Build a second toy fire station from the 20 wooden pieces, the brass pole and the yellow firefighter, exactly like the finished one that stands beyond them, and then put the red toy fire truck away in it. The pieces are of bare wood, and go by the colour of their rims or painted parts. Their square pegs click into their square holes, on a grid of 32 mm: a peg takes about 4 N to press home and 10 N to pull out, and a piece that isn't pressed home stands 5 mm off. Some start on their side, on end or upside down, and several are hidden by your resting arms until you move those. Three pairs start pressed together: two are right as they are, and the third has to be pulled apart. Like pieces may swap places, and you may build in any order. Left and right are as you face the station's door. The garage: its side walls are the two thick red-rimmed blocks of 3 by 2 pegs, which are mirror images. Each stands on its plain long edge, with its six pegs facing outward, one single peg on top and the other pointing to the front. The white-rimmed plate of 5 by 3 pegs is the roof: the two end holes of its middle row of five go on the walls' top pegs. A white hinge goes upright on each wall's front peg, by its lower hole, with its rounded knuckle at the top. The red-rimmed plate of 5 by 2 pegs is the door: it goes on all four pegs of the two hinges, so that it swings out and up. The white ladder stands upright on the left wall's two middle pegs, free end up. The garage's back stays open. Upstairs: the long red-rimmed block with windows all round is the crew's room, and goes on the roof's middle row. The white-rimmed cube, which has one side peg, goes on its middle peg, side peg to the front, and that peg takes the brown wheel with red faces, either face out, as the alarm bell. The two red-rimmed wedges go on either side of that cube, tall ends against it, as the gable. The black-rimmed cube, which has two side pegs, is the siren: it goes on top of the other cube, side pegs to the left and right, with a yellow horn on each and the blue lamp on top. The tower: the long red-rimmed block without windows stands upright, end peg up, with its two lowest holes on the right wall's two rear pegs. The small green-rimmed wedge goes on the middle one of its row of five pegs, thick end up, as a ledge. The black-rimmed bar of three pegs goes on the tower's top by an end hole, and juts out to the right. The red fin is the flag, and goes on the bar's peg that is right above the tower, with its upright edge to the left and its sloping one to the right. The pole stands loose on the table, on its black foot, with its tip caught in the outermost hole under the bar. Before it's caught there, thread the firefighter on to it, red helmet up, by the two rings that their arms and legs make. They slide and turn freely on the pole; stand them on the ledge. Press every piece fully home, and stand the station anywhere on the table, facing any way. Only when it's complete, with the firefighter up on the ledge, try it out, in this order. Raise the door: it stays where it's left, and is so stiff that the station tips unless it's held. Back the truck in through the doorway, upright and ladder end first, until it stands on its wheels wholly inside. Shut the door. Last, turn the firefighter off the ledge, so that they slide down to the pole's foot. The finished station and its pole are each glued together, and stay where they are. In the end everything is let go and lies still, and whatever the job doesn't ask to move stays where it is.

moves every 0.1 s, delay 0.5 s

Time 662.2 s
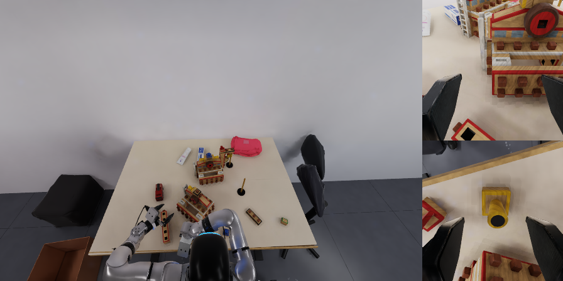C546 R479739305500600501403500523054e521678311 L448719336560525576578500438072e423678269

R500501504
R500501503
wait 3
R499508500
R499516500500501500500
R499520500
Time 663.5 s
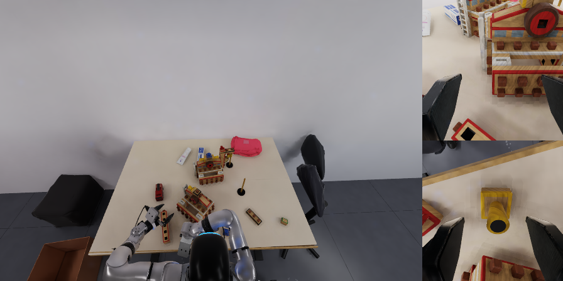C546 R479742306501600501403500524054e520680311 L448719336560525576578500438072e423678269

R499504499
R499502499
R499500499500500500460
R499500499500500500460
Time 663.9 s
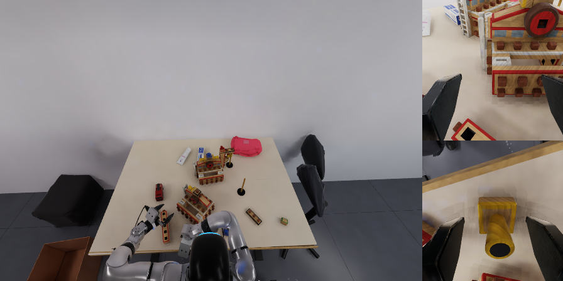C546 R479748306501600501403500526054e519684311 L448719336560525576578500438072e423678269

R499500498500500500460
R499500498500500500470
R499500498500500500470
R499500498500499500470
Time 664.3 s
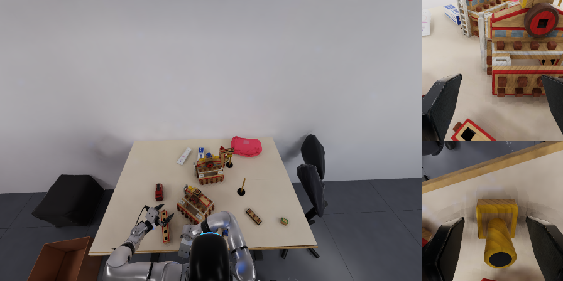C546 R479749307501600501404500526048e519685311 L448719336560525576578500438072e423678269

R499497497
R499494497
R499489498
R500486498
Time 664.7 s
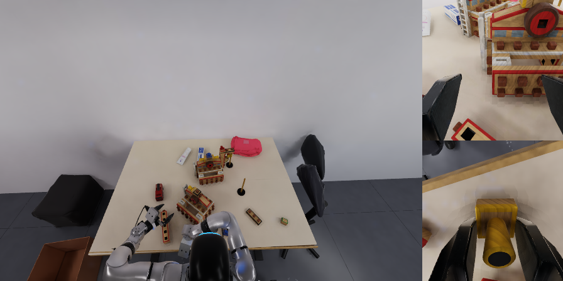C546 R479749307501600501404500527030e519685311 L448719336560525576578500438072e423678269

R500483498
R500482496
R499487496
R500494496
R500498497
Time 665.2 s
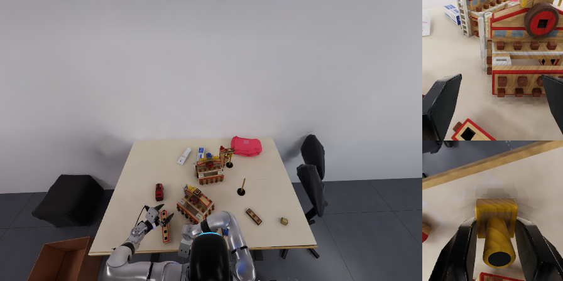C546 R478747307500600503403500526030e519683311 L448719336560525576578500438072e423678269

R500499498
R500499498
R500499498
R500499498
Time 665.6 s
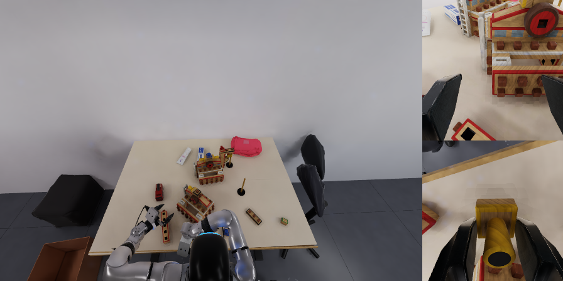C546 R478742307500600503403499526031e520680311 L448719336560525576578500438072e423678269

R500499498
R500499498
R500499498
R500499498
R500499498
R499499498
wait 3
R500492501498505505490 L508504507496497498500
R501483502496509510490 L517507513492495496500
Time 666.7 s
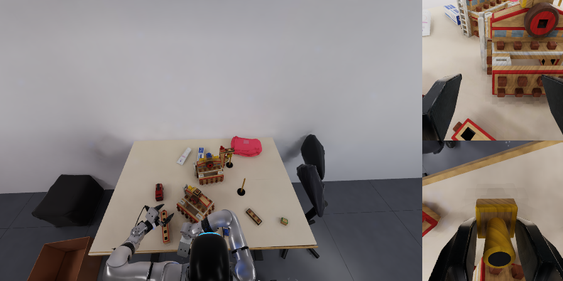C546 R478742306500600502403500526031e520680311 L448719336560525576578500438072e423678269

R502481504495511513490 L530508515488496498495
R502484504495511514490 L537510511486498501495
R501488503496509512490 L536509508488500503500
R502488505496510514490 L537507503490502509500
R503487507495511516490 L538505501492504514500
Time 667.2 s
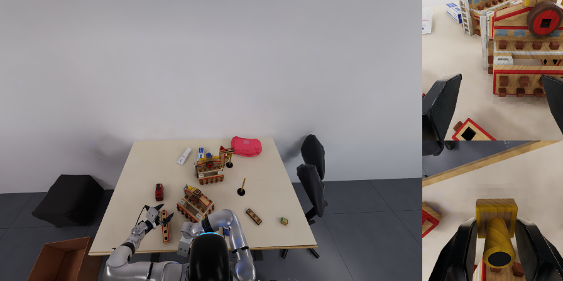C546 R479740307498600501404497529031e522680311 L449720338558526577580498440072e423679270

R505486510494514517490 L535506503495505514500
R504486509494513518490 L529509507497504512500
R504486510495513518490 L514509505499502508500
R505486511495513518490 L505505502500501505500
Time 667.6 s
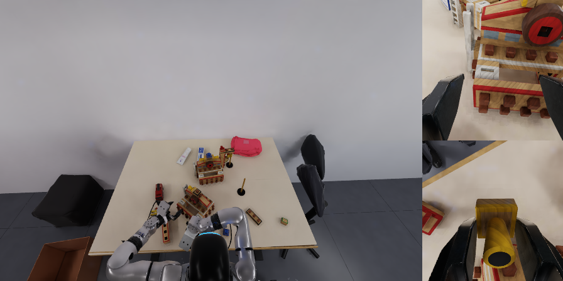C546 R480735309482598496411485543031e531679313 L460722343556537574582490443068e422683272

R504485510495512518490
R505485512495513519490 L502499501
R505485511495512519490 L503498501
R505485512495513519490 L503497501
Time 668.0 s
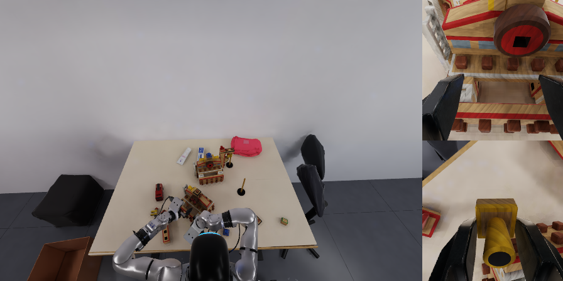C546 R482731313465593495422474558031e542682313 L471723345554547569580497440068e423688278

R506484513495513519490 L503497501
R506484513495513519490 L503497501
R506484513496513519490 L503497501
R506483514496513519490 L503497501
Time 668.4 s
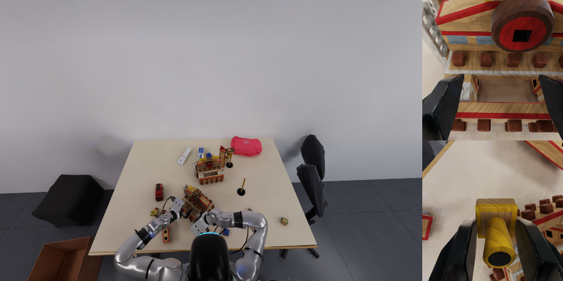C546 R485728317446584497441465573031e553686310 L472725345552551568580500440068e424690279

R506483514496513519490 L503497501
R506483514496514519490 L503497501
R507483515495514519490 L503497501
R508483515495514519490 L502498500
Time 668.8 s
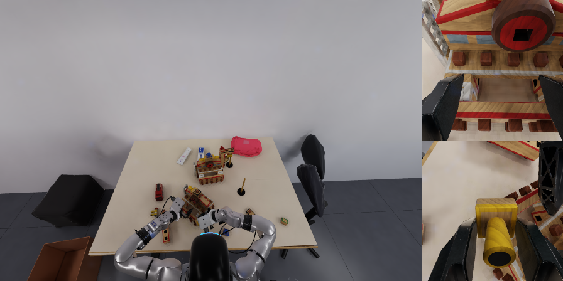C546 R489724322429570502463460584031e562690304 L472725345552551569580500440068e424690279

R508483516496514519490 L501498500
R507483515496514519490 L501498500
R507483515496514519490 L501498500
R507484516495515519490
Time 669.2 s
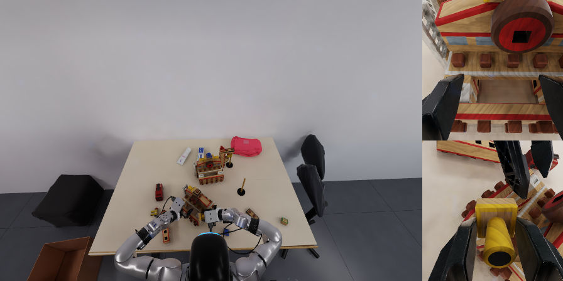C546 R492720328416553514491461592031e568694298 L472725345552551569579500439068e424690280

R507484516495515519490
R506486516495515519490
R504487515496515519490
R503489516496515519490
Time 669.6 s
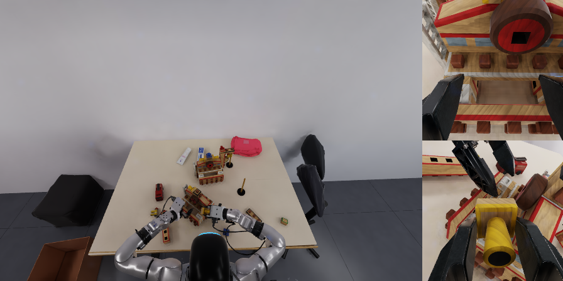C546 R495716333410536526515468594031e571697294 L473725345553550569579500439068e424690280

R499493516495514518490
R497496515496513517490e491514503
R498497510497509511490e494508503
R496500506498505506490
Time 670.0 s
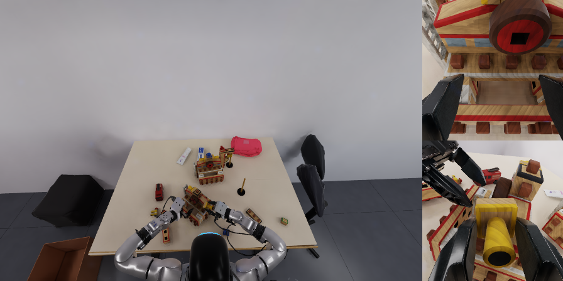C546 R497712339411519541538481590031e572701291 L473725345553550569579500439068e424690280

R494500504499502504490
R493500505499501503490
R493500505500501502490
R493500504500501502490
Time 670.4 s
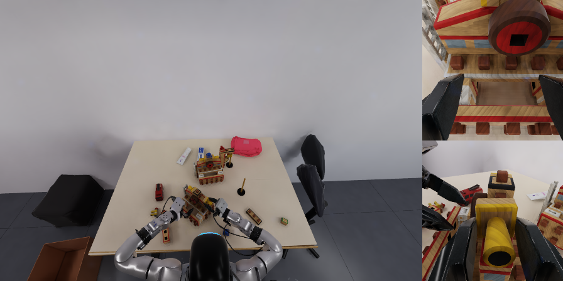C546 R497710345417505555555495583031e570706291 L473724345553550569579500439068e424690280

R493502503
R495500502
R497499500
R498499498
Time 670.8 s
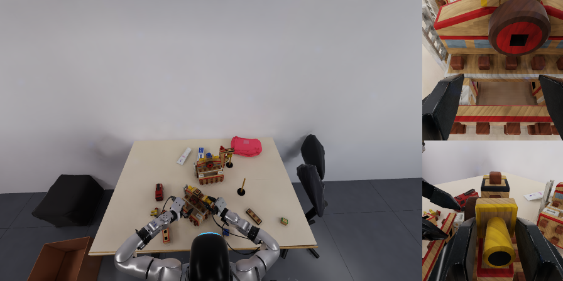C546 R495711347419502558558499581031e568708292 L473724345553550569579500439068e424690280

R498499498
R498499498
R498499498
R498499498
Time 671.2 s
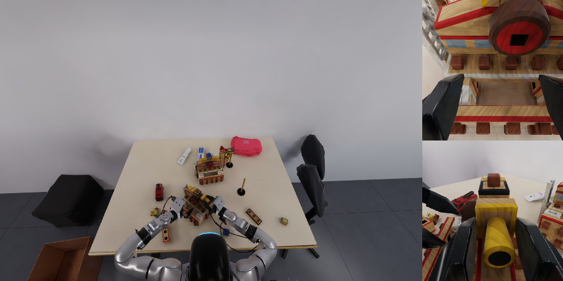C546 R494711348419501559559501581031e566709294 L473724345553550569579500439068e424690280

R498499498
R498499497
R498499497
R498499497
R498499498
R499499498
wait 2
R499499500501501502490 L504504506
R498499501502502502490 L508507510
R498499502502502502490 L507509511
R499500502 L505511509
L504509508
R499501501 L504507507
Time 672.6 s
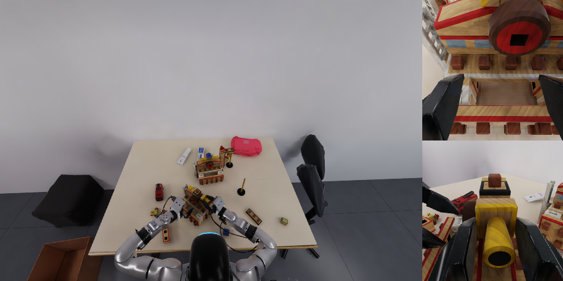C546 R493711348419501559559500581031e566709294 L473724345553550569579500439068e424690280

L503506506
L503504504
L503504504
R499500500 L504505505
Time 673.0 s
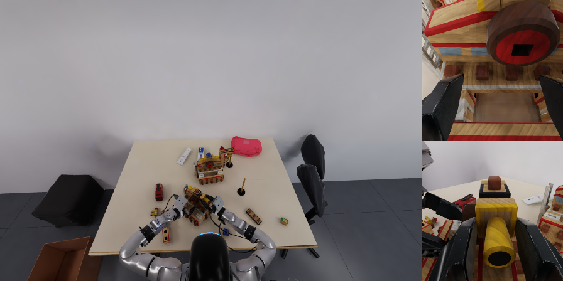C546 R493711349420499560560500580031e565710294 L476726348553549569579500439068e425694284

L505505505
L503503503
L503502501
L502501500
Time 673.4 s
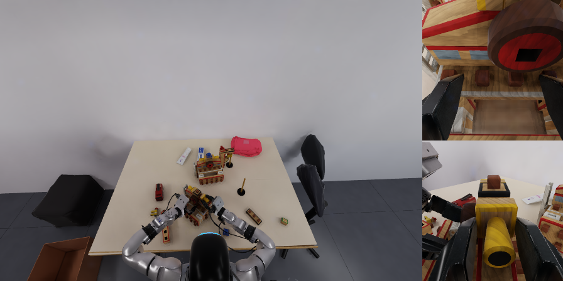C546 R493711349421499561561500579031e565711294 L477728350553550569579500439068e426696285

L502501500
L502500500
L502500500
hold
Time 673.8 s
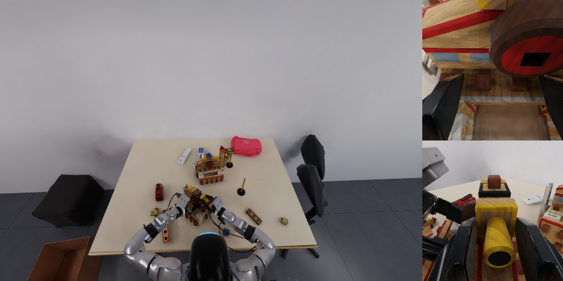C546 R493711349421498561561500580031e564711294 L478729352552550569580500440068e427697287

L502500500
L502500500
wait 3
R499500501
R499500502
R498500502
R497500502
R497500502
R497500503
R498499501
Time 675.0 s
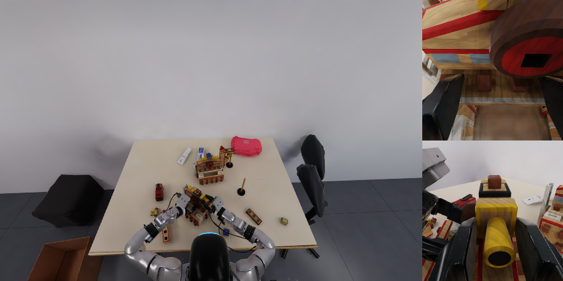C546 R492711349421498561561500579031e564711294 L478729352552550569580501439067e427697287

hold
hold
hold
L501500500500500500460
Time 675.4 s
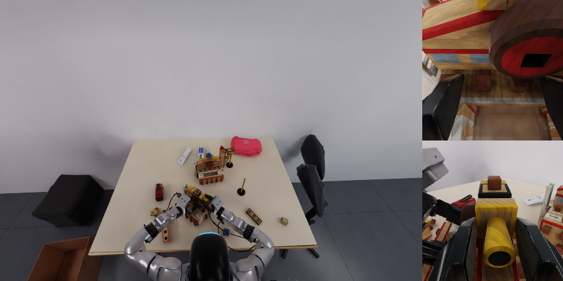C546 R492711350421498561561500579031e563711294 L478729352552550569580501439067e427697287

L501500500500500500460
L498500501500499501460
L499500499500500500460
L499500499500500500460
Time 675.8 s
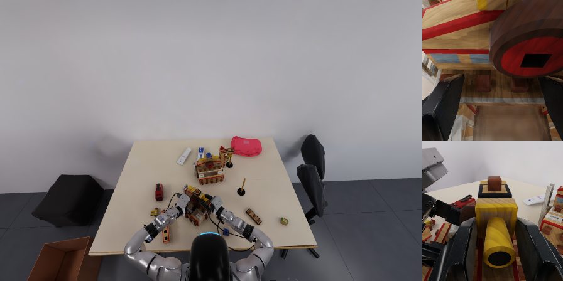C546 R491711350421498561561500579031e563711295 L478729352552550569580501439067e428697287

L499499500500500500460
R498499502 L501500499499501500490
R496499503 L503500497499502499490
R494499504501500501490 L504500496
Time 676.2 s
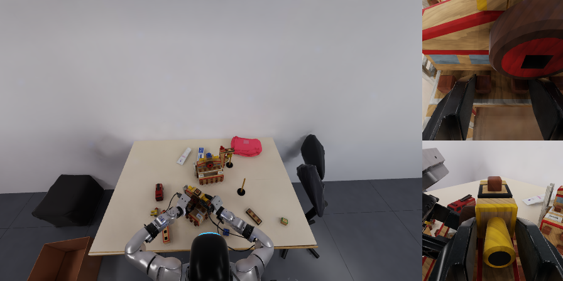C546 R491711350421498561561500579031e563711295 L478730352552550569580501439046e428698287

R494499504 L506500495499503498490
R495499503 L506500496499503499490
R497499502 L506500495499503499490
R499500501 L504500496
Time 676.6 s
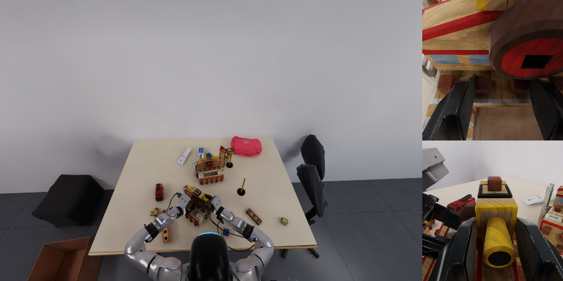C546 R491711350421499561561500579031e563711295 L478730352552550569579501439046e428698287

R500500500 L502500497500502499490
R500500500 L501500498
R501500499 L501499498500501500490
L501500498
